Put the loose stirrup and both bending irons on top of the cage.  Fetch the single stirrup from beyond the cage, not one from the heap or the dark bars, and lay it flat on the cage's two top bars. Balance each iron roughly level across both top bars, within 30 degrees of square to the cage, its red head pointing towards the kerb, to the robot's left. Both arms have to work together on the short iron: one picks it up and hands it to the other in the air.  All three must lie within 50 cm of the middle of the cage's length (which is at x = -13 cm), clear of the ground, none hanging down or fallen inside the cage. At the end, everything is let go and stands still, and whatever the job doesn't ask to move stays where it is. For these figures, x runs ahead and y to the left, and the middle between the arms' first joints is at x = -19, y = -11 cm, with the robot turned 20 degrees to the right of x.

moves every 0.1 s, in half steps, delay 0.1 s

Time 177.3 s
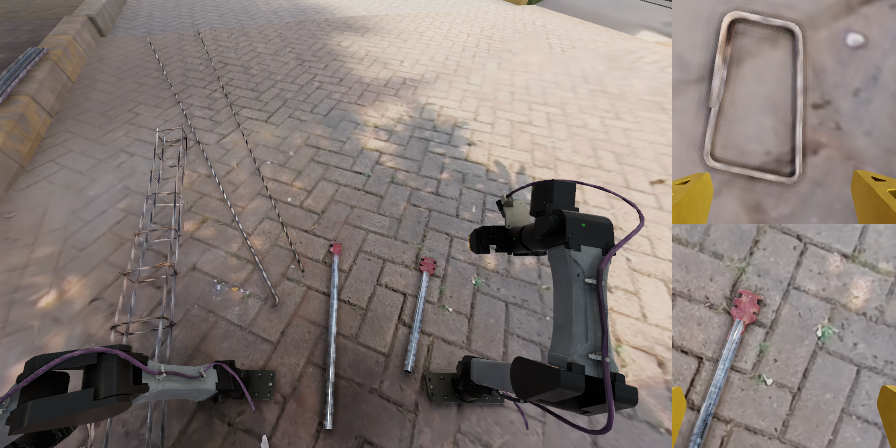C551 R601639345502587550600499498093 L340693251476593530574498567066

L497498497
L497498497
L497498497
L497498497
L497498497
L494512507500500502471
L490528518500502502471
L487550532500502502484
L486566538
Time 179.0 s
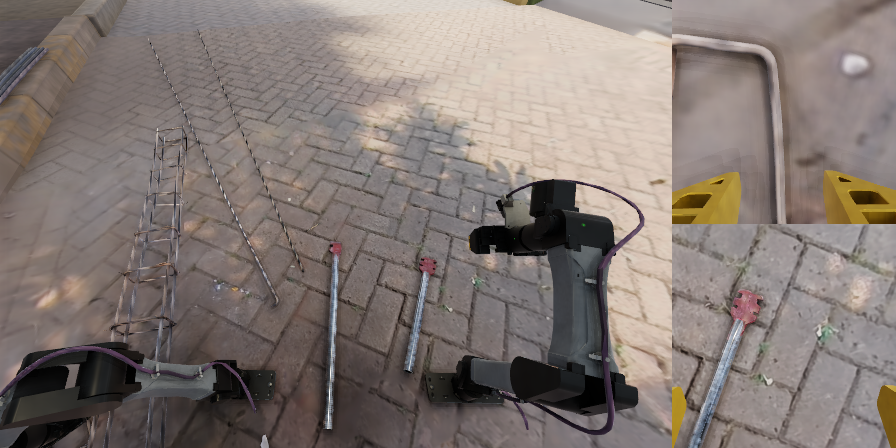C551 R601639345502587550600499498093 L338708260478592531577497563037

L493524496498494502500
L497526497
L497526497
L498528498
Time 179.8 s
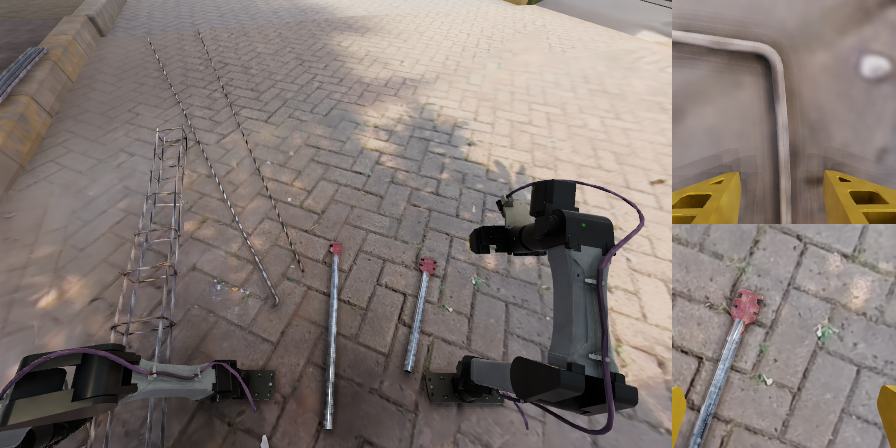C551 R601639345502587550600499498093 L337712261477592531577498564037

L503512497
L503512497
L503510497
L499504496
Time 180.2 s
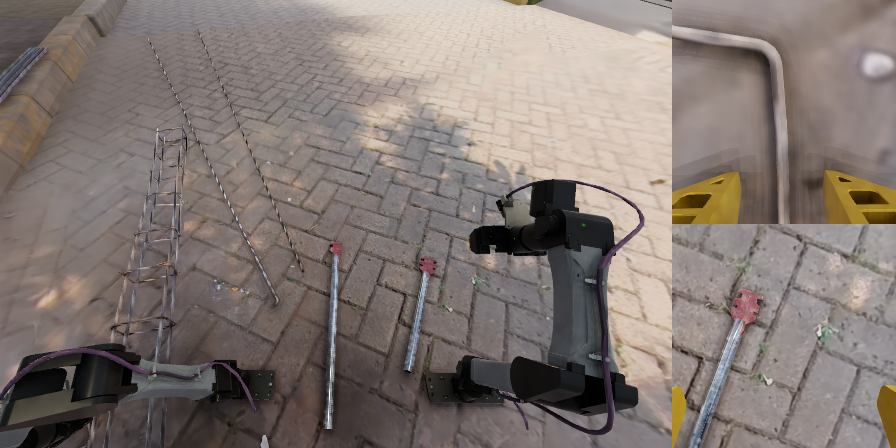C551 R601639345502587550600499498093 L337713261477592531576498565037

L499502496
hold
hold
hold
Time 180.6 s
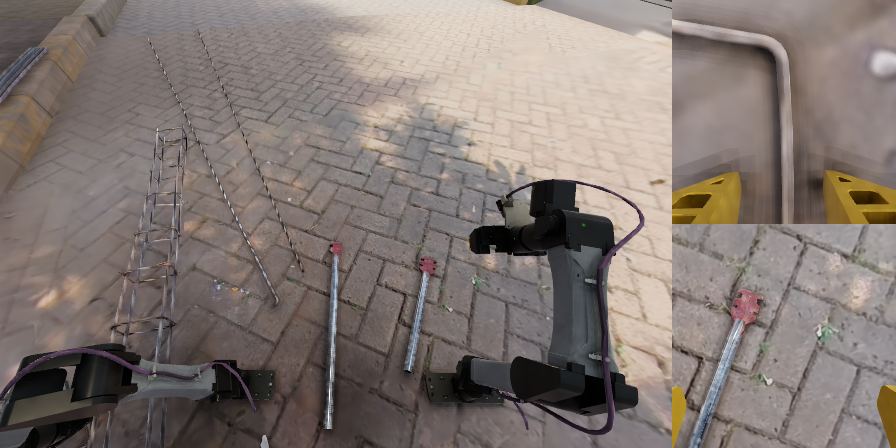C551 R601639345502587550600499498093 L337713260476592530576499565037

hold
L502500500500500500463
L502500500500500500463
L500500500500500500484
hold
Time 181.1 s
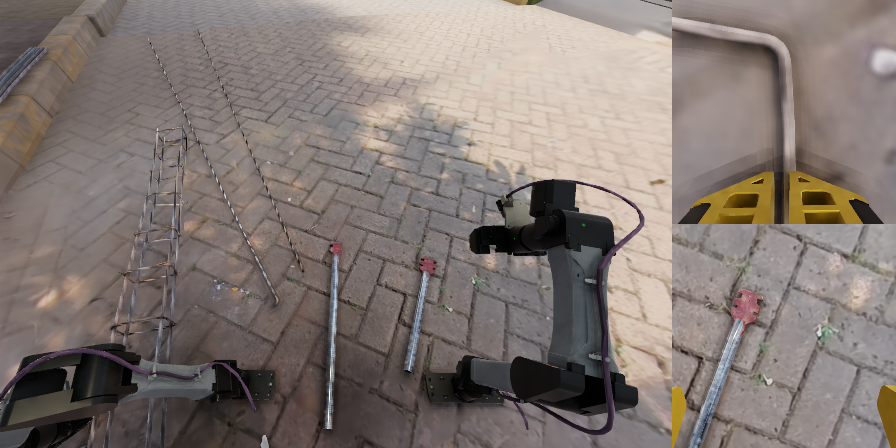C551 R601639345502587550600499498093 L337713260476593530576498565003

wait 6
L503476497
L505454495
L509420498500494500498
L510386502500488502498
L507346508499474506498
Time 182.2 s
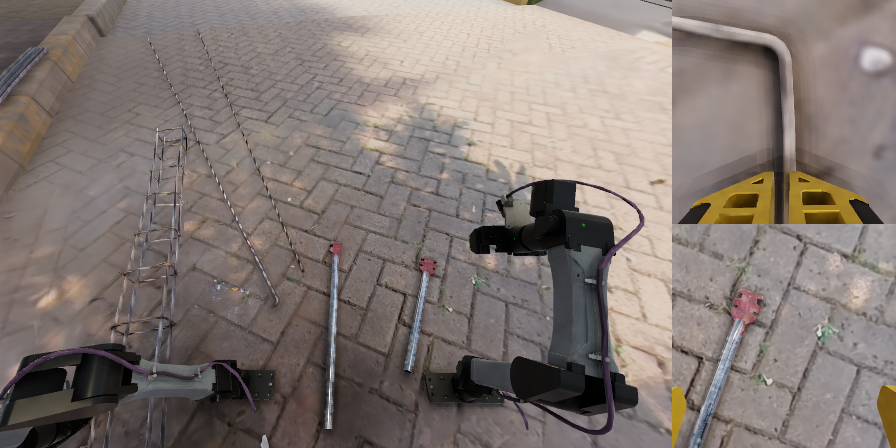C551 R601639345502587550600499498093 L339711261480593530575495566003

L504318511498462510498
L502356511498470508498
L509360516499466506498
L517364518502460500498
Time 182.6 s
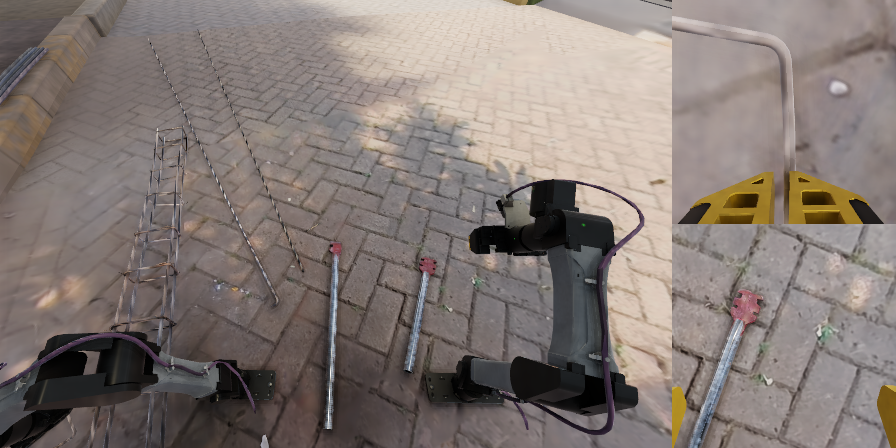C551 R601639345502587550600499498093 L338690262472592526564499576003

L525362526500452502498
L529358535499446506498
L544392544498444508498
L551428548499440506497
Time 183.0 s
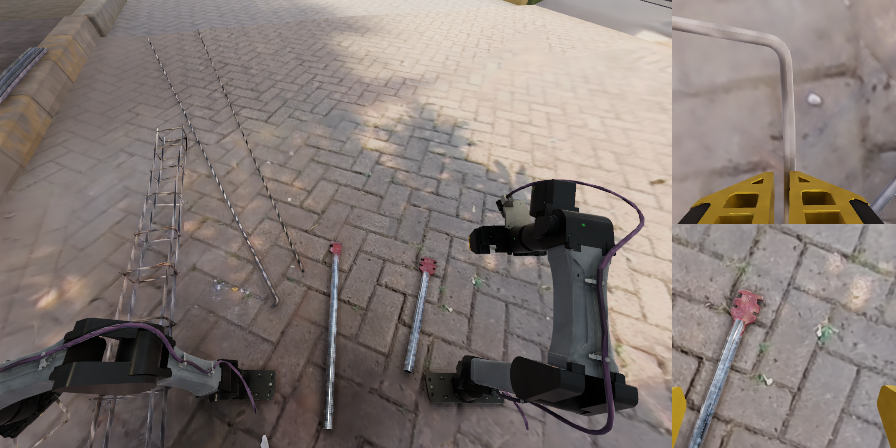C551 R601639345502587550600499498093 L342675268468593519547498588003

L555456547499438506497
L556474545499436504497
L548474541498434508497
L543470538497432512497
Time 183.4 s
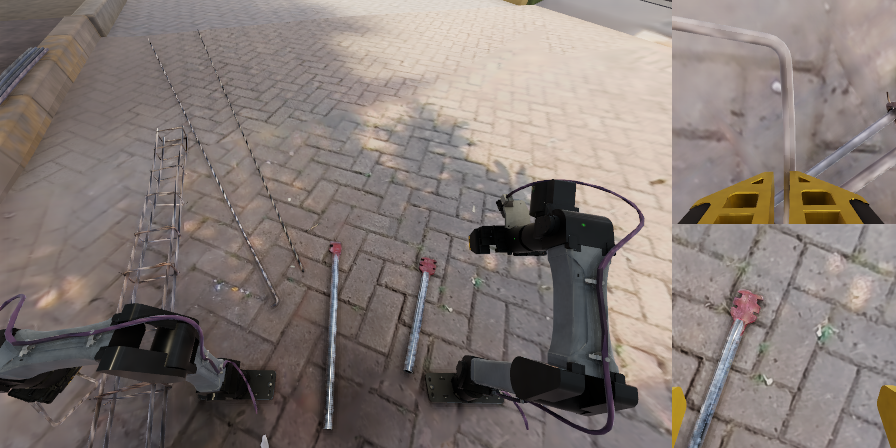C551 R601639345502587550600499498093 L351673278468594511527497596003

L541468538497430514497
L539468535497430516497
L542470532497430516497
L547474529497428514497
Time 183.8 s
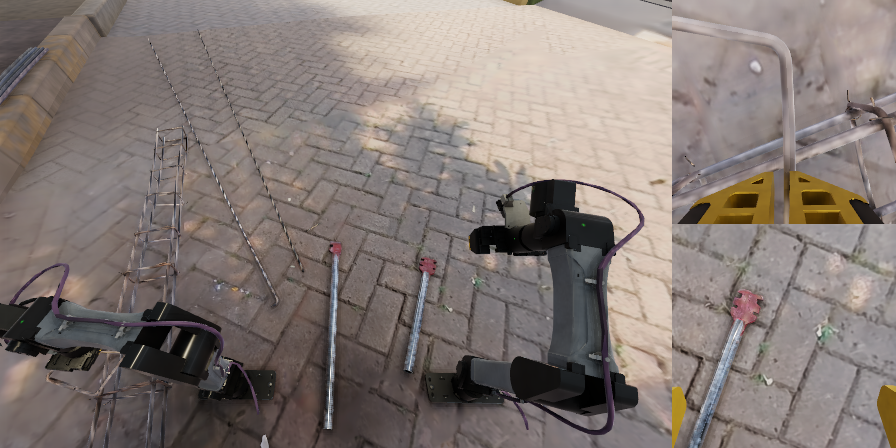C551 R601639345502587550600499498093 L359672290466594500499499600003

L548474525497430512497
L545476520497432512497
L540476513495436511497
L535476508495442513497
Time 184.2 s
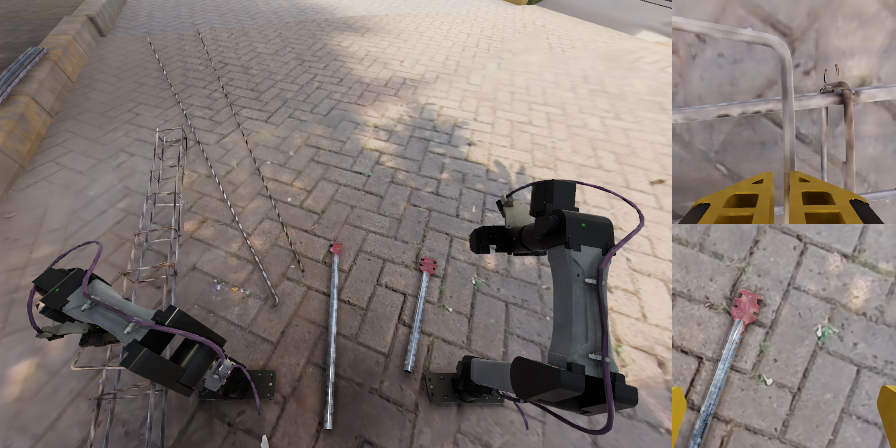C551 R601639345502587550600499498093 L366672297467594492476500597003

L519474496495456513497
L508482490495466513497
L499492485495474513497
L498498489495480511497
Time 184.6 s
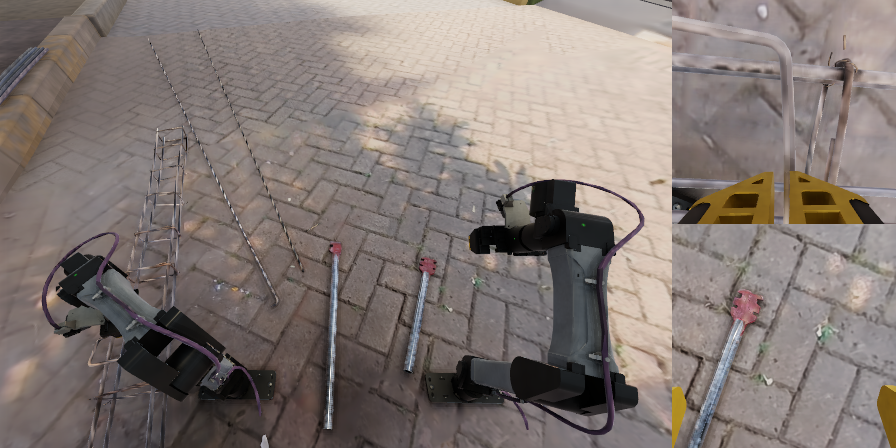C551 R601639345502587550600499498093 L370672300467593485458500591003

L500504490494484509497
L498502489494488509497
L494502489494492509497
L492504488494494509497
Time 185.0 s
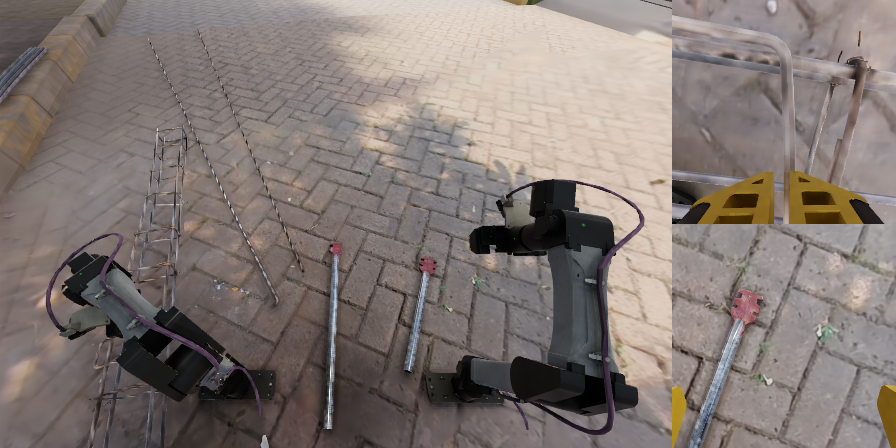C551 R601639345502587550600499498093 L372674300468593483454500589003

L490508488494496509497
L488506489494496509497
L488498491495496511497
L485492493495496511497
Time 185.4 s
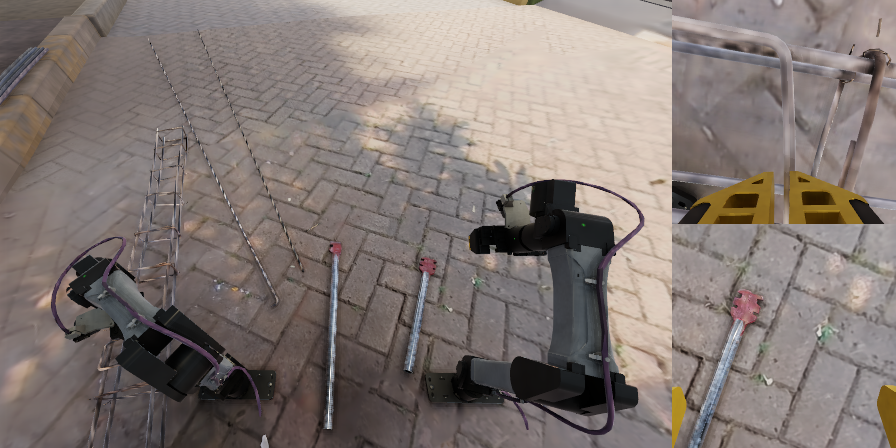C551 R601639345502587550600499498093 L372676300469594482453501588003

L488490491495496511497
L488488491495496511497
L488488489495498511497
L490490490494498509497
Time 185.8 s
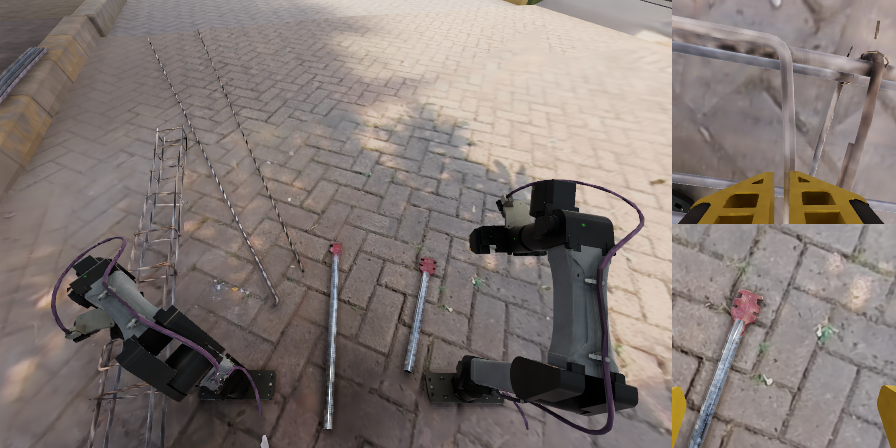C551 R601639345502587550600499498093 L372676300468593482453501588003

L492490492496498509497
L493490494496498507497
L497492497
L498494498
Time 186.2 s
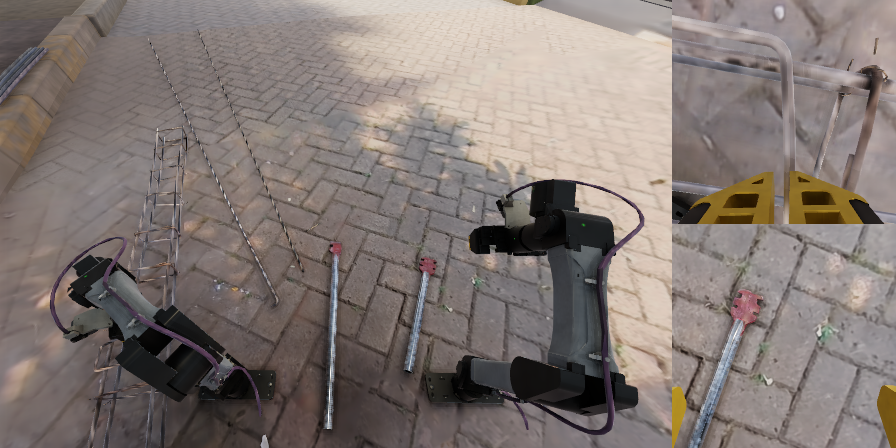C551 R601639345502587550600499498093 L370676299466592479452502588003

L500494498
L502496500
L502496500
hold
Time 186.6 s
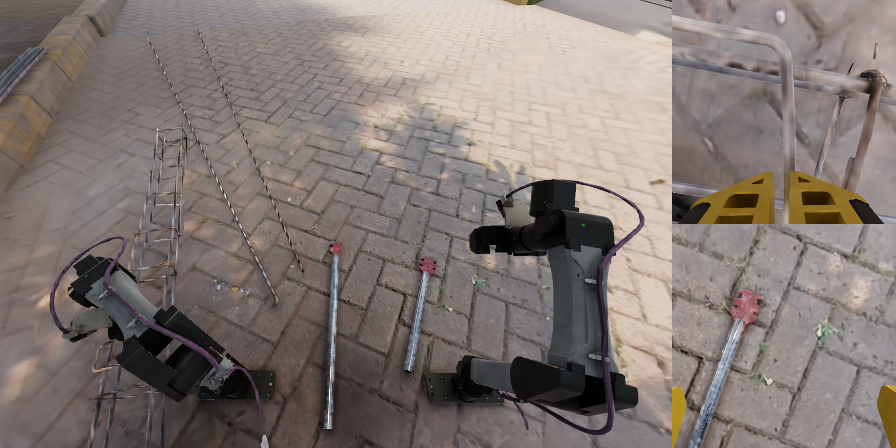C551 R601639345502587550600499498093 L370676299465591479452502587003

hold
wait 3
L497508497
L495514493500502502497
L494520490497502503497
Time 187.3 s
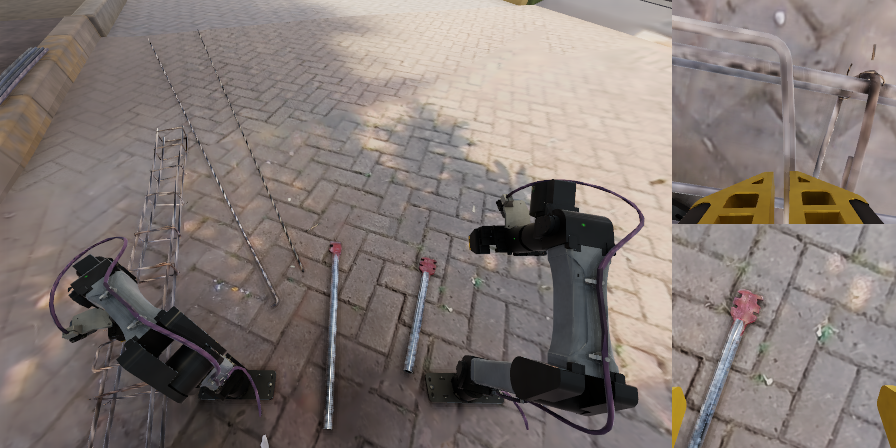C551 R601639345502587550600499498093 L370676299465591479452501587003

L492518492497504505497
L487514493497504505497
L487514495497504505497
L489514495
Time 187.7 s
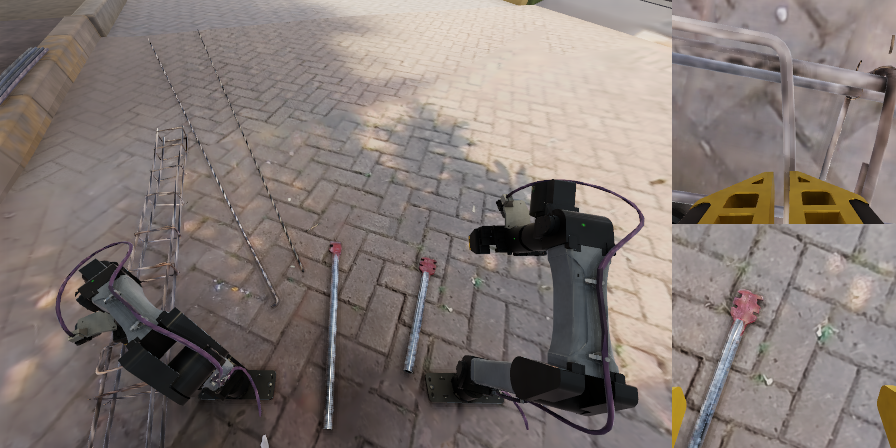C551 R601639345502587550600499498093 L370679298463591479452501588003

L491510494
L491504496
L491500496
L493500494
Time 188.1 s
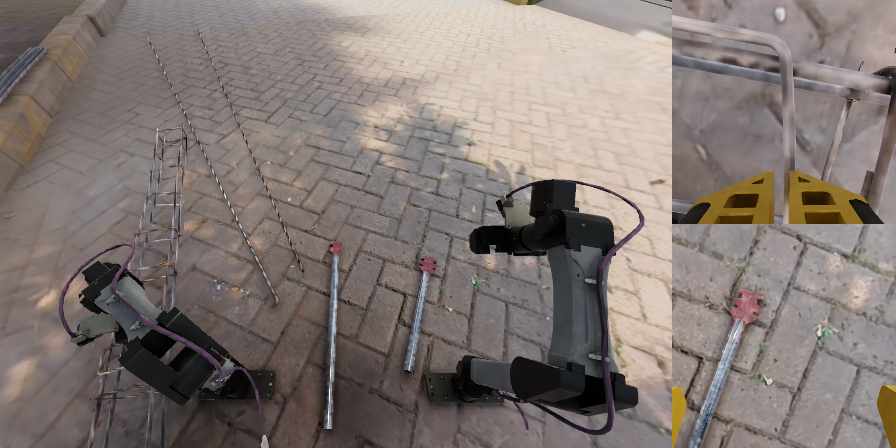C551 R601639345502587550600499498093 L370681298462590479452500588003

L493500494
L495500493
L495500493
L497500495
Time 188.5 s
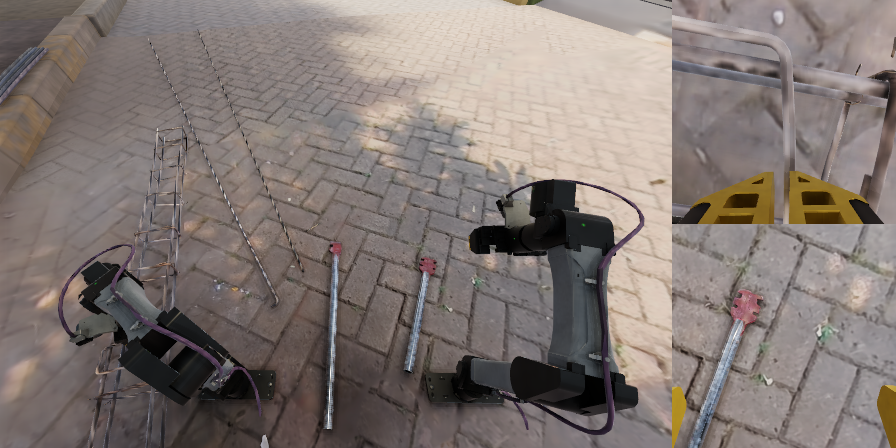C551 R601639345502587550600499498093 L369681298462590479453501588003

hold
hold
hold
hold
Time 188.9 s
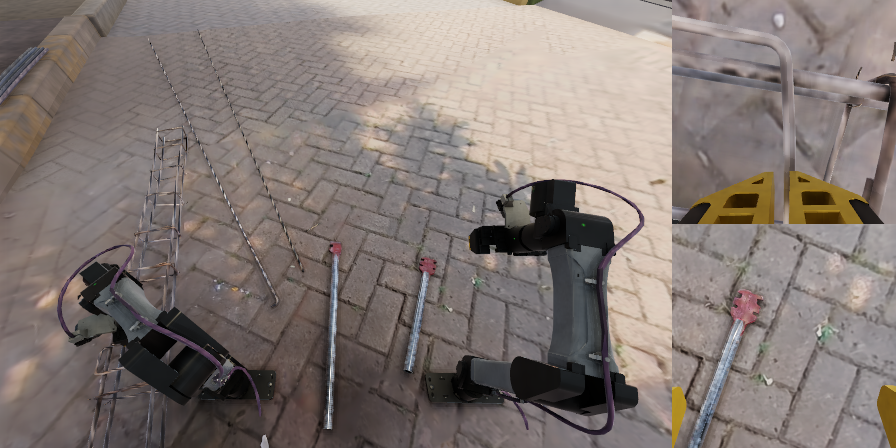C551 R601639345502587550600499498093 L369681297462590479453501588003

L500500500500498500524
L500500500500498500524
L500502500502498500517
hold
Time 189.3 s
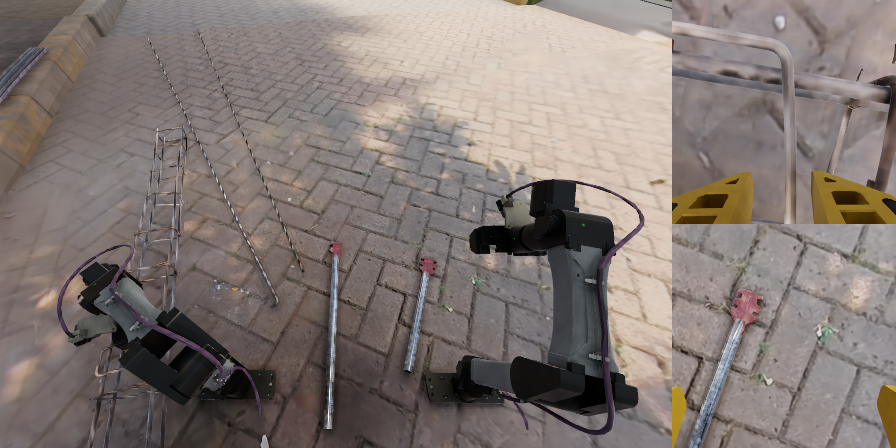C551 R601639345502587550600499498093 L369680297461590478453502588025

hold
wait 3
L503482503
L503462503
L505438505
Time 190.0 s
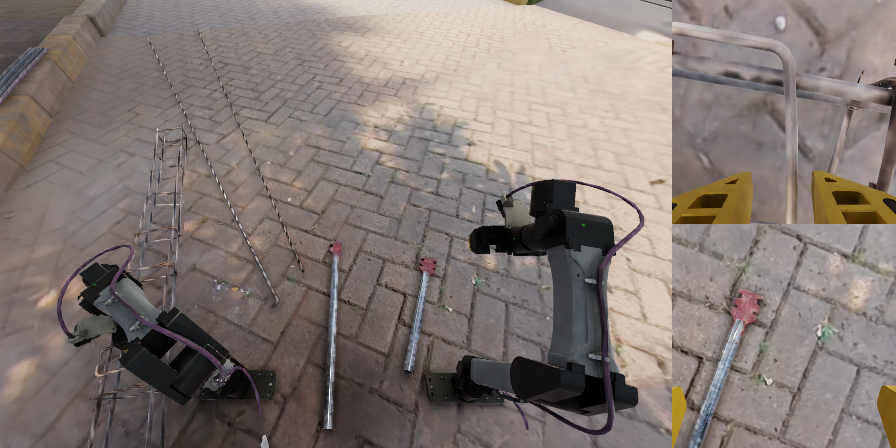C551 R601639345502587550600499498093 L369680297461590478453501588025

L507418508
L515422507
L521436505499500494500
L524454501496500491500
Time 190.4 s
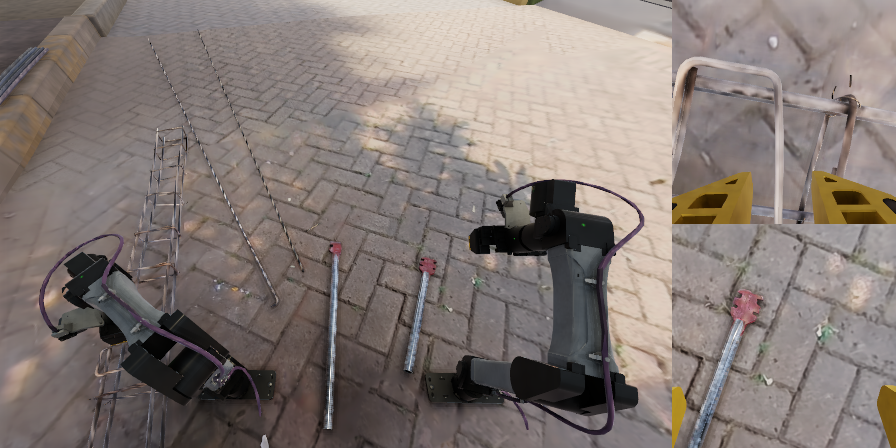C551 R601639345502587550600499498093 L368668298458589480452497588025

L522462501496500491500
L518478502495500493500
L512488501495500493500
L510496502497500493500
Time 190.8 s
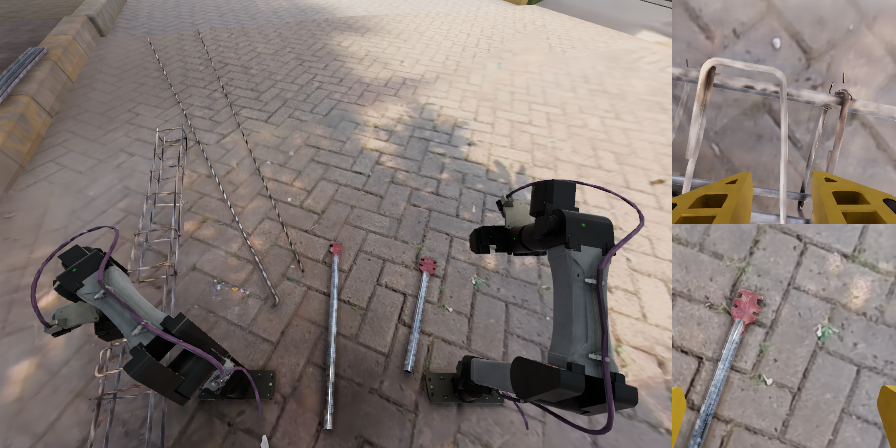C551 R601639345502587550600499498093 L370664298460589480452499588025

L505494503
L503494505
L503494505
L501496504
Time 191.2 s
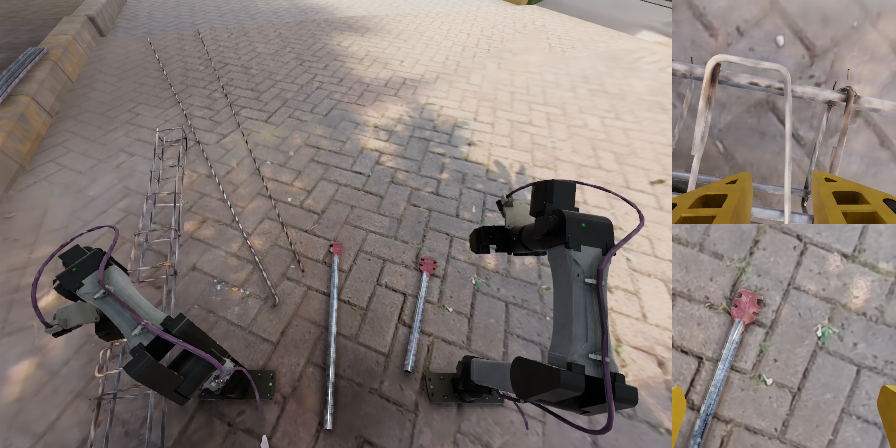C551 R601639345502587550600499498093 L370663298460589479452499588025

L501502504
L502504502
hold
hold
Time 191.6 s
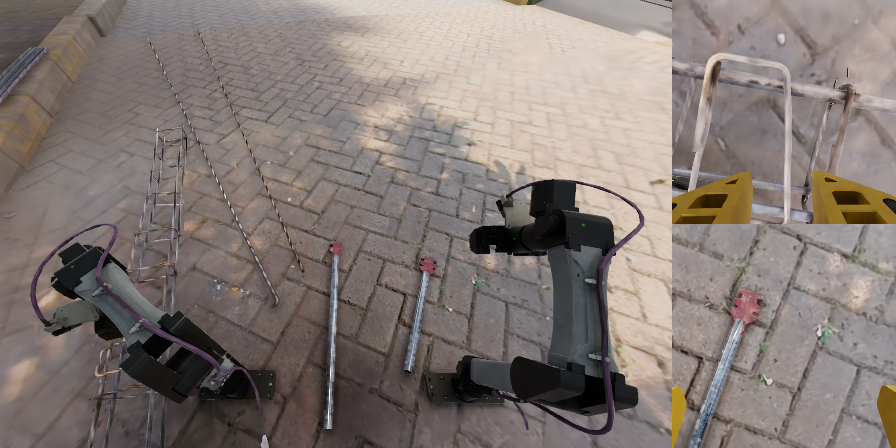C551 R601639345502587550600499498093 L370664298462590478452501588025

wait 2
L501500506500502500500
L502502517500506500500
L507506534500514498500
L513512552501522496500
L520518570501530494500
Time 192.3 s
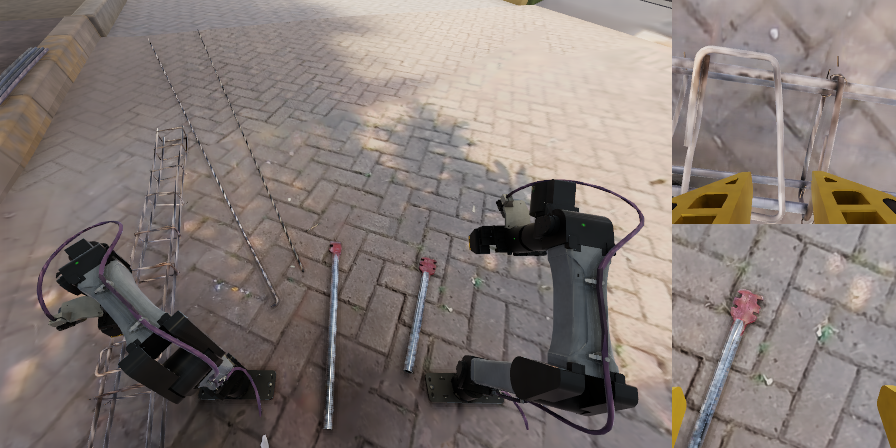C551 R601639345502587550600499498093 L372664302461590480458502591025

L530522586504536491500
L540526599504542491500
L553530612505550489500
L568534619505556489500
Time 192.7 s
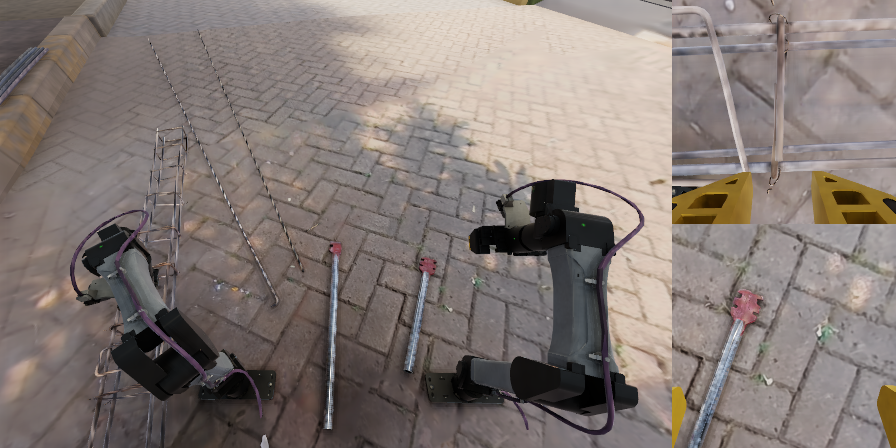C551 R601639345502587550600499498093 L379668317463592488479504598025

L586538623503560486500
L604542623503564484500
L622546617501568484500
L641548606499572484500
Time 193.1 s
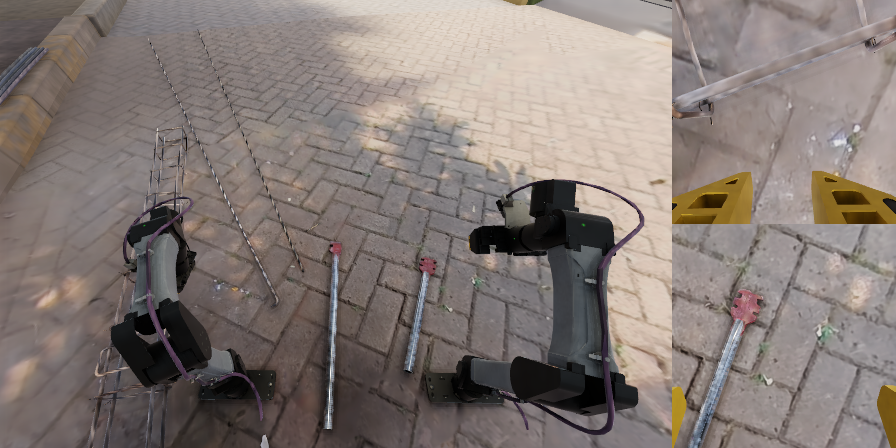C551 R601639345502587550600499498093 L396673336468595501513504599025

L658550594496574483500
L670556574494574482500
L680558556492574482500
L685556534492574482500
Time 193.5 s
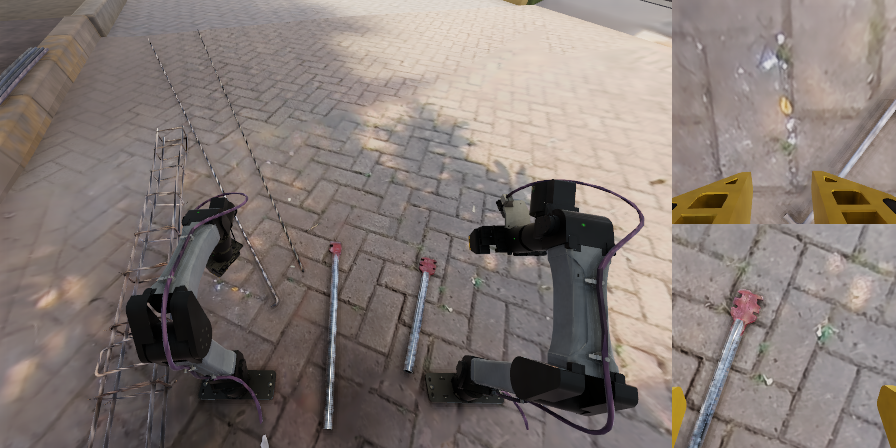C551 R601639345502587550600499498093 L424679350477597510552504585025

L688558510487574483500
L687560489485574484500
L681560468485572486500
L670558451485568486500
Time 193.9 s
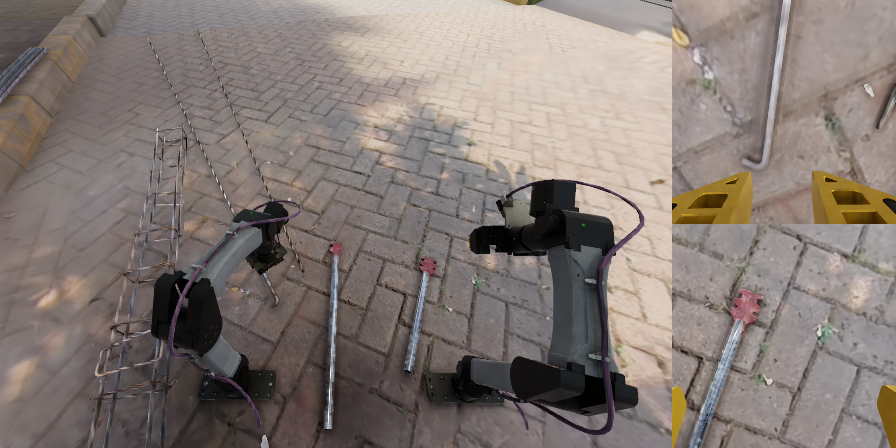C551 R601639345502587550600499498093 L455686350488599511582503558025

L657556436484564488500
L641556426484562490500
L624554418483558492500
L606550417483552494500
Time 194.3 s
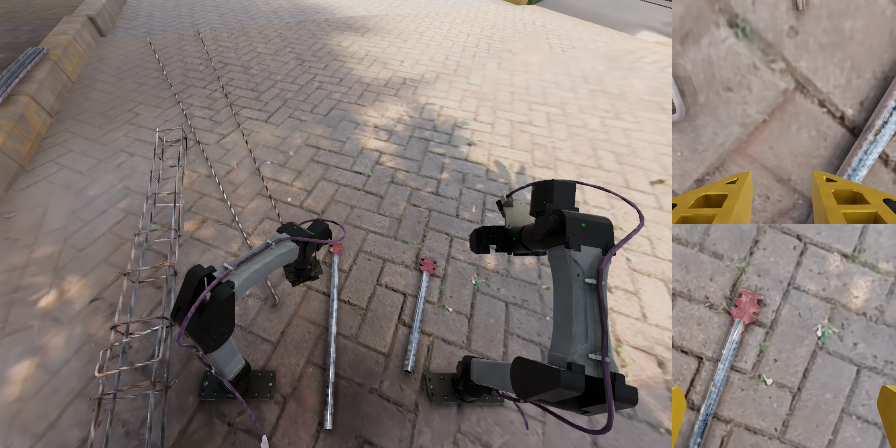C551 R601639345502587550600499498093 L481691340496600507596502526025

L589546419485546495500
L571542425486540497500
L553538434486534497500
L536534446488526499500
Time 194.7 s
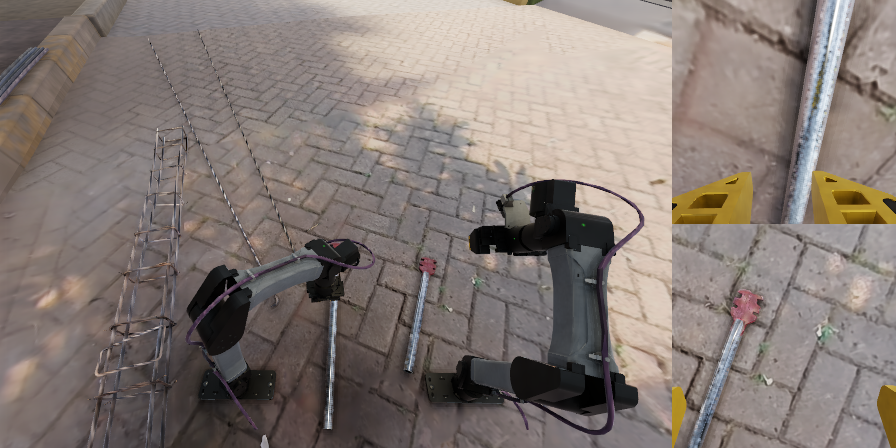C551 R601639345502587550600499498093 L494695328498600503600501505025

L518530463490518500500
L505526477492512500500
L499524485494508501500
L494522489494508501500
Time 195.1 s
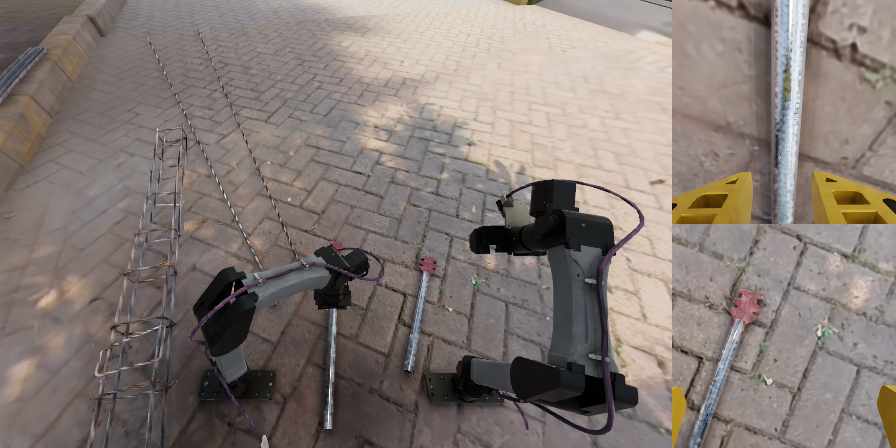C551 R601639345502587550600499498093 L497696325499600502600501500025

L494522489494508501500
L494522489494506501500
L494522489494506501500
L495516493496506501500
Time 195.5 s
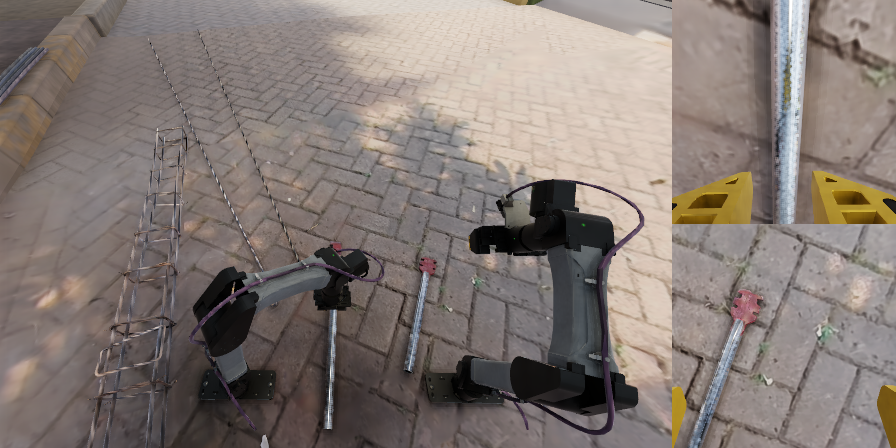C551 R601639345502587550600499498093 L497698324499600500600501498025

L499510496
L500506500
hold
hold
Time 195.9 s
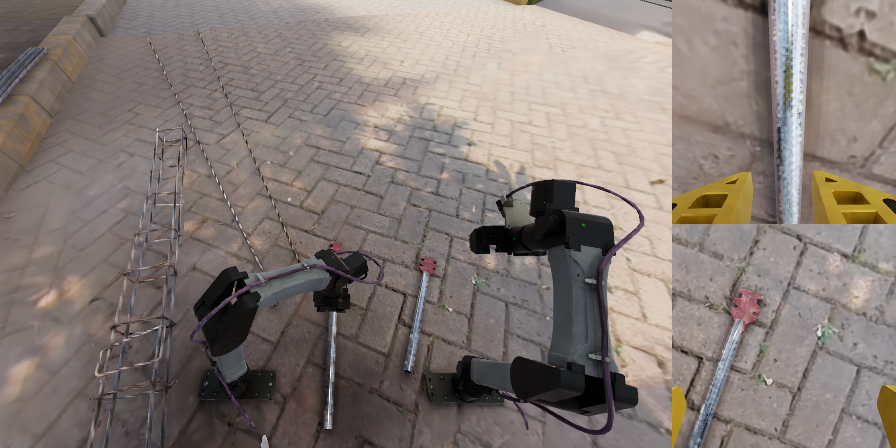C551 R601639345502587550600499498093 L497699323499600499600501496025

hold
hold
L502518500500498500530
L504538499500498500530
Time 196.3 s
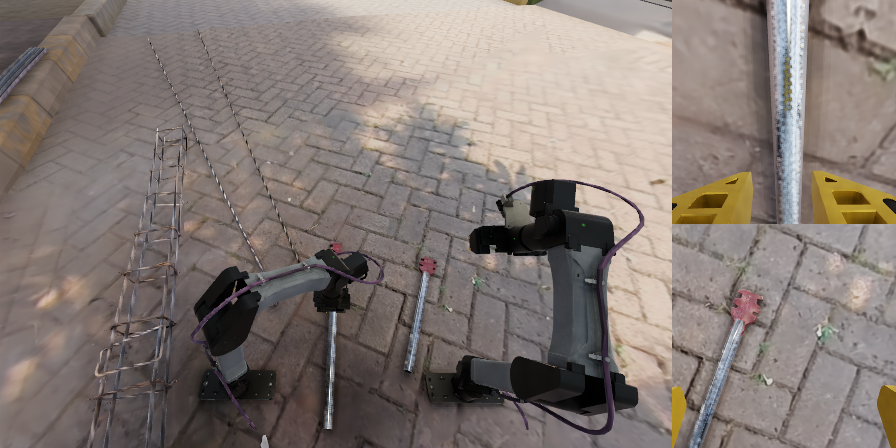C551 R601639345502587550600499498093 L497699323499600499600501496039

L506554499500498500516
L510554502
L515544505
L515534505
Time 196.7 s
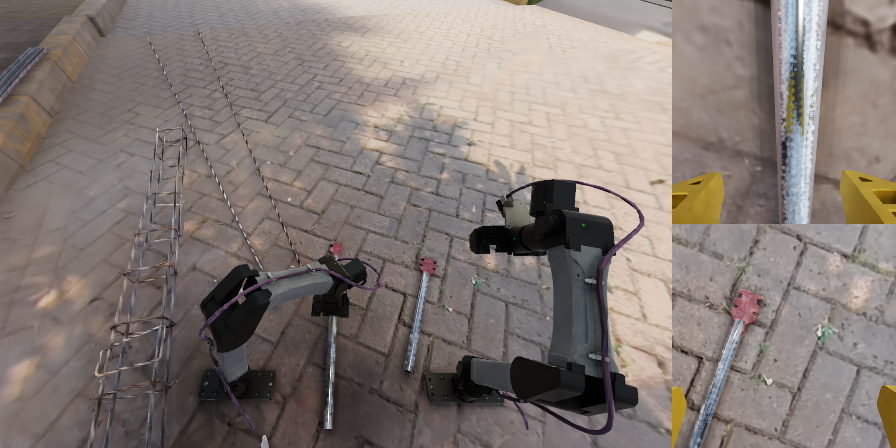C551 R601639345502587550600499498093 L496708323497600498600503496055

L515528505
L511522505
L510520502
L508514502
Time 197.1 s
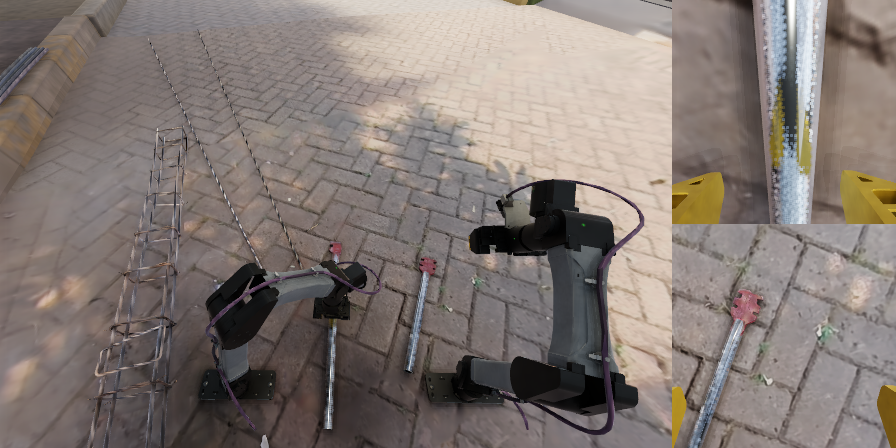C551 R601639345502587550600499498093 L497713323498600499600502495055

L506514501
L506514501
L506516499
L504512499
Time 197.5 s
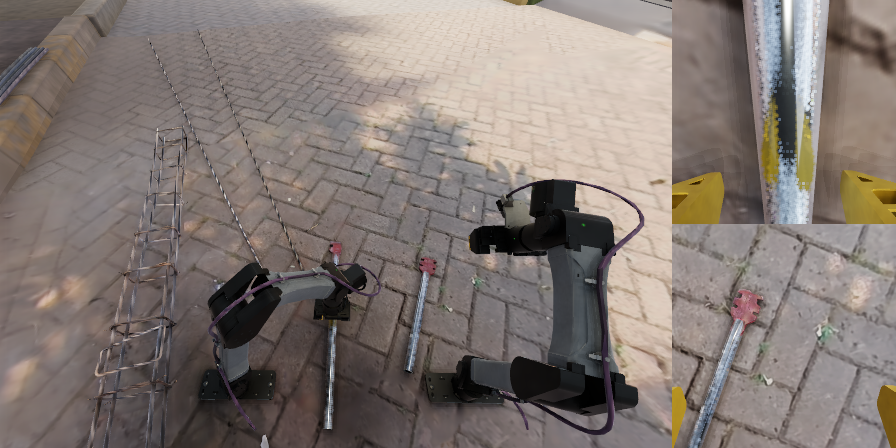C551 R601639345502587550600499498093 L497715323499600499600501495055

L506506499
L504500499
L504500499
hold
